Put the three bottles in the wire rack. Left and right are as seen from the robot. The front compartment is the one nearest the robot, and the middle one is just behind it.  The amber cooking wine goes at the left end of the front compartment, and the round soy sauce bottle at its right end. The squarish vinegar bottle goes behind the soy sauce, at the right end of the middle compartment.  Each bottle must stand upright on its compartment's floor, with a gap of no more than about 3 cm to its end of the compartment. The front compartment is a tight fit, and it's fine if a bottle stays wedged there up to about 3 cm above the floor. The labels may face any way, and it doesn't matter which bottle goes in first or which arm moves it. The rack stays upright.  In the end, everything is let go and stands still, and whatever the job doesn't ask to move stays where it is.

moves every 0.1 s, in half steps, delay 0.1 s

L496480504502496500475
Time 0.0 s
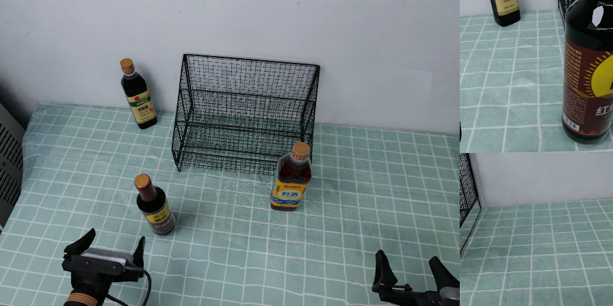C557 R585655291509524597599507489100 L440663303511538592599507485100

L491460511506494499475
L484424522512490501488
L479392532518486500500
L472366545522482500500
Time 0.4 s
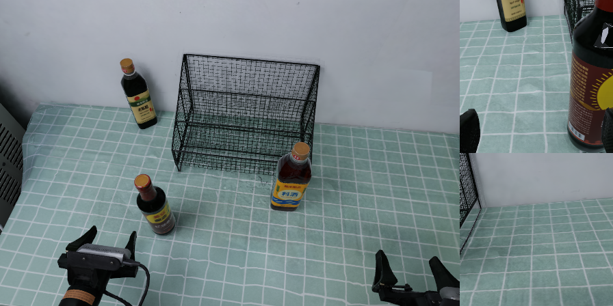C557 R585655291509524597599507489100 L438657305507536593599508489076

L469352553524480500500
L468352566526480499500
L468354576526482501500
L469364590524486502500
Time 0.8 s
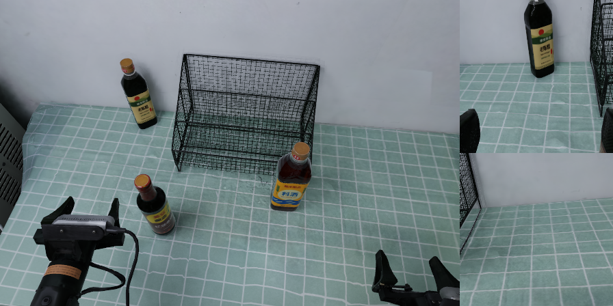C557 R585655291509524597599507489100 L433635314496526597600509501076

L470372602524488504500
L474392617524494504500
L479406627524498504500
L486432640522504504500
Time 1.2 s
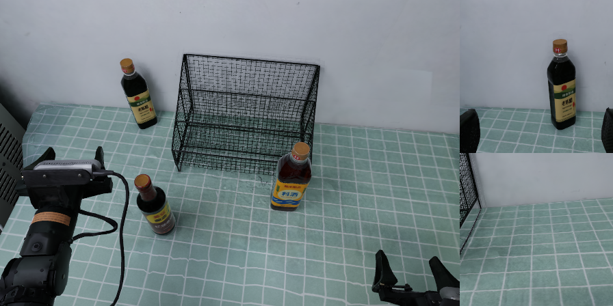C557 R585655291509524597599507489100 L428617331490515598599511509076

L491452648522508502500
L499482651520514500500
L505500650520516498500
L507524644518520494500
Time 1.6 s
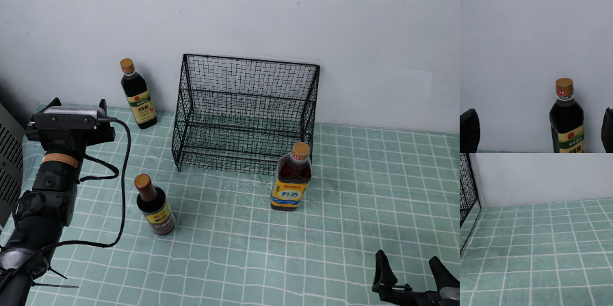C557 R585655291509524597599507489100 L426614356494508599599513505076

L510534640518522494500
L511554630517524490500
L514568619517526488500
L512576599514524484500
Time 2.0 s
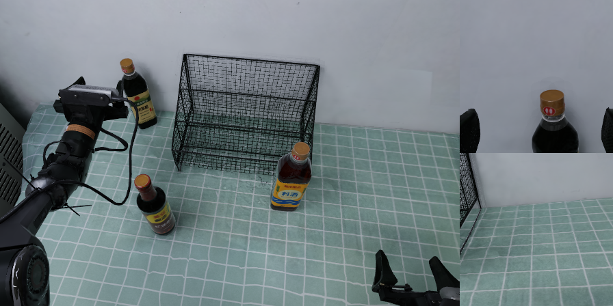C557 R585655291509524597599507489100 L428625379506503600599509494076

L513578583514524484500
L510562559513520487500
L508546541511516489500
L504518522509510491500
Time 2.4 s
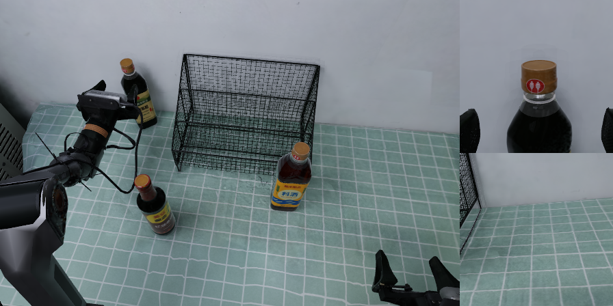C557 R585655291509524597599507489100 L430641392518498598598502482076

L501498510508504495500
L498486504506502497500
L498484504506500497500
L498486504
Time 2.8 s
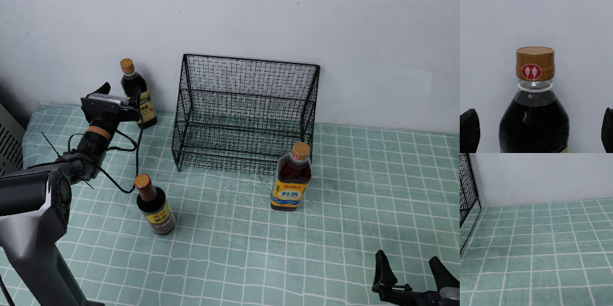C557 R585655291509524597599507489100 L431644394521497598598500479076

L498486502
L498490502
L498494502
L498496502
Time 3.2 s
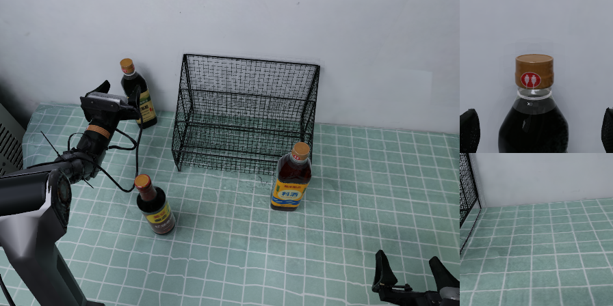C557 R585655291509524597599507489100 L431642394521495598598500479076

hold
hold
hold
hold
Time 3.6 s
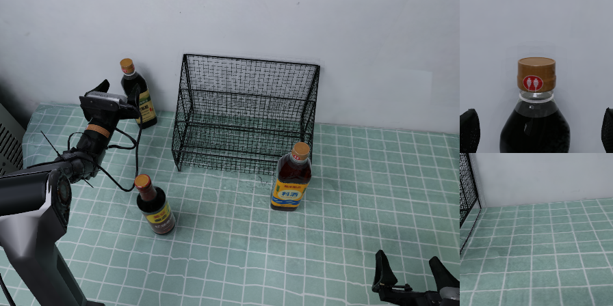C557 R585655291509524597599507489100 L430642394520494598598500479076

hold
L504498516
L505496530
L507494552
L511496565
L515498567
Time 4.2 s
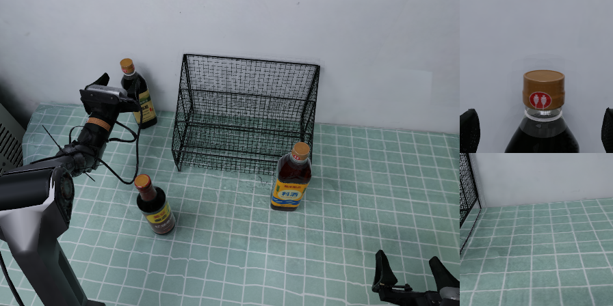C557 R585655291509524597599507489100 L430640400520492598598500480076

L515500565
L511502551494500501483
L510504541494500501483
L506506523496500500491
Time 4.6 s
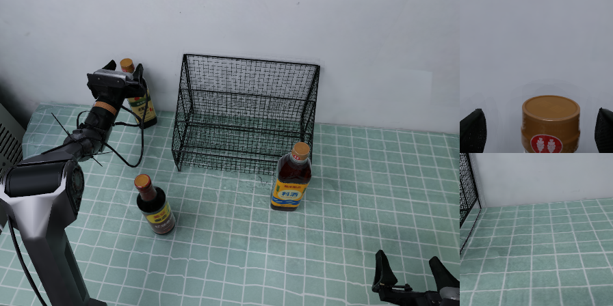C557 R585655291509524597599507489100 L432639410520493598598499480064

L507508509
L506508503
L506506501
L506504501
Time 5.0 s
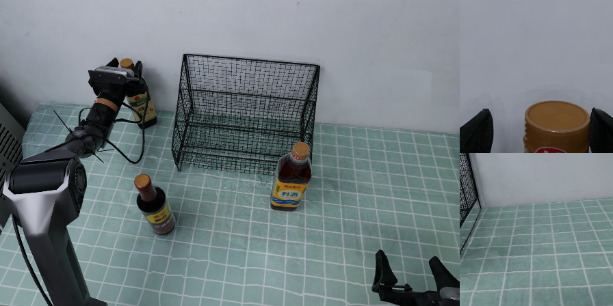C557 R585655291509524597599507489100 L432639412520493598598499480059

L506506501
L506504501
L504502500
hold
hold
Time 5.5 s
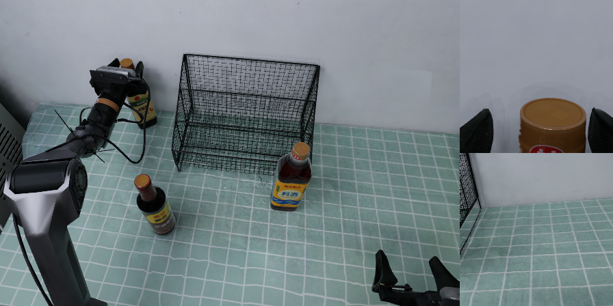C557 R585655291509524597599507489100 L432640412520494598598499480059

hold
hold
L500500500500500500460
L500498500500500500460
L500500500500500500460
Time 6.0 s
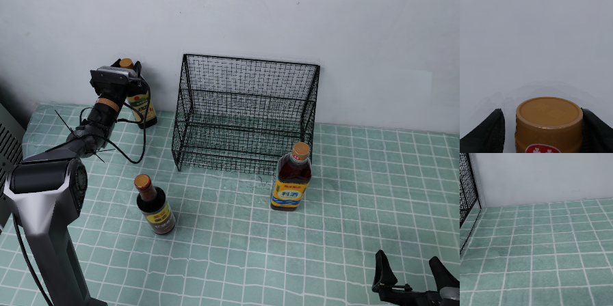C557 R585655291509524597599507489100 L433640412520494598598499480040

L498500500500500500465
L498500500500500500465
L498500500500500500465
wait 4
L500480500
L500460500
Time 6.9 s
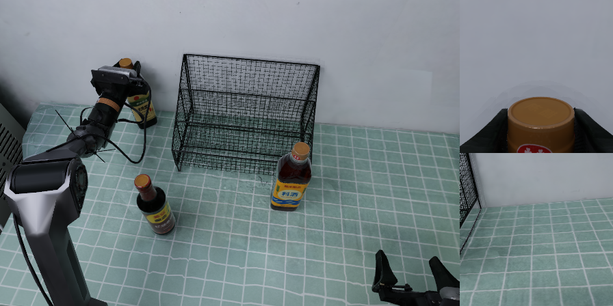C557 R585655291509524597599507489100 L433640412521495598598500479036

L500424498
L502386496502504500490
L501342492508510499490
L505298489516516498490
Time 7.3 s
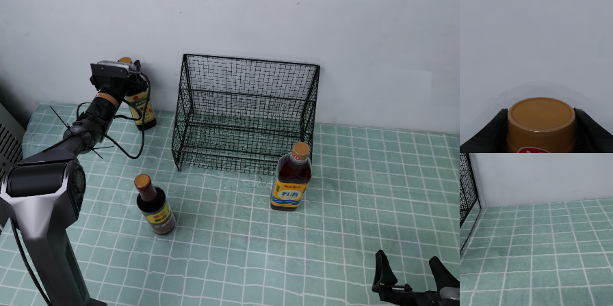C557 R585655291509524597599507489100 L433639413521505598598498479036

L512264479524520498490
L521254466526524497490
L538274442524528498490
L552298420518528498490
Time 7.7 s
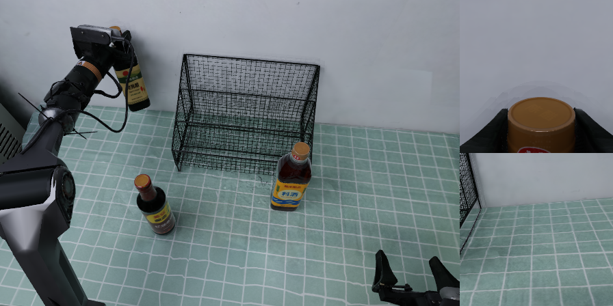C557 R585655291509524597599507489100 L433615413529502596596497471036

L572336394516530498490
L586360377516532498490
L599384369516534498490
L609404368514534497490
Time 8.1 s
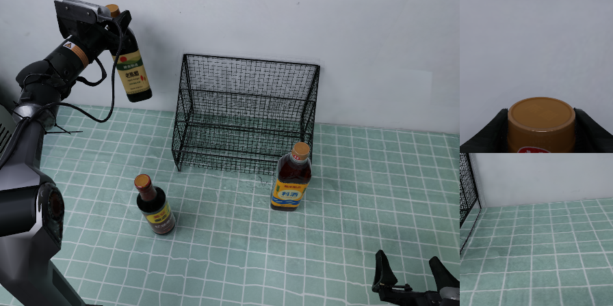C557 R585655291509524597599507489100 L442597400542500591591497458036

L623420381514534497490
L636428390514536495490
L644432409514536495490
L647434423514534495490
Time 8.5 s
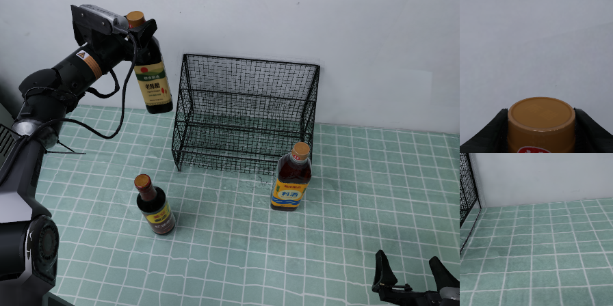C557 R585655291509524597599507489100 L461591385557500582582497443036

L648438437514532495490
L647442447514528495490
L644442457511526493490
L641442464511524493490
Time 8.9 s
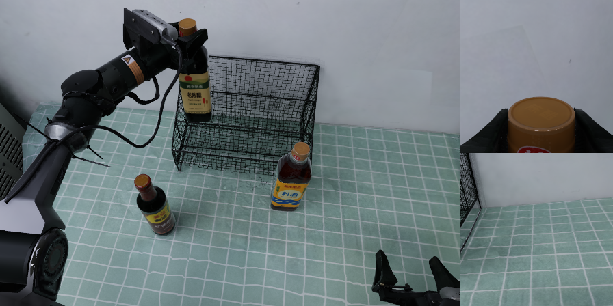C557 R585655291509524597599507489100 L487590377571499570570498429036

L640450472511522493490
L638454476511520493490
L635460484509518493490
L630464491509516493490
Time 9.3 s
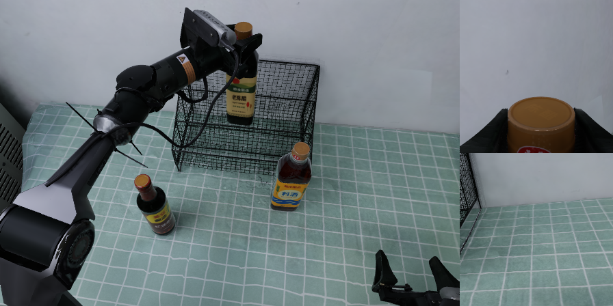C557 R585655291509524597599507489100 L512591374580499560560498420036

L613468501509512491490
L597472506509508491490
L573470509509504491490
L553464509509500491490
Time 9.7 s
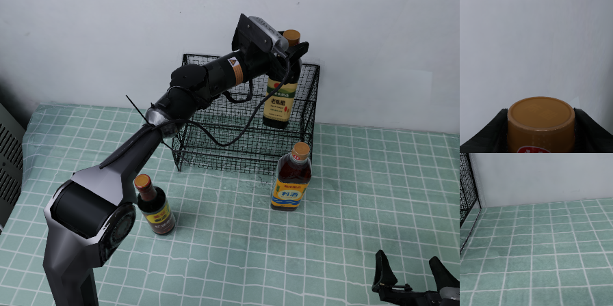C557 R585655291509524597599507489100 L534596376585500552552498415036

L530452503511500491490
L516442498511498489490
L501434492511498489490
L493430487511498489490
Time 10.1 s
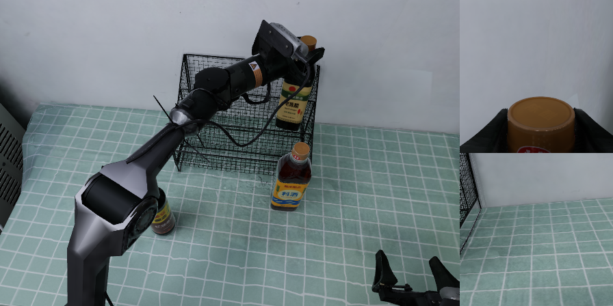C557 R585655291509524597599507489100 L541601379585501552552498415036

L490428483511500489490
L492428483511500489490
L492428483511500489490
L492428483511500489490
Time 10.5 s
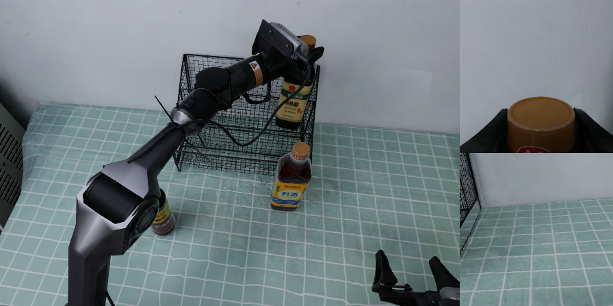C557 R585655291509524597599507489100 L541601380585500553553499415036

L492438483509500491490
L492452485507500493490
L495468490506500495490
L498486496
